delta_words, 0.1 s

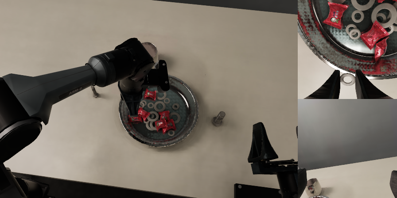R 261 492 160, -7 -4 100, 95 31 8, 100. L -53 654 319, -13 98 13, 10 14 -98, 18. Camera 741, 0 91 42, 100 0 0

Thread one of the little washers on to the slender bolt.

R right 0 L left 22 down 1 away 3 cw 12 tipleft 4 close 6
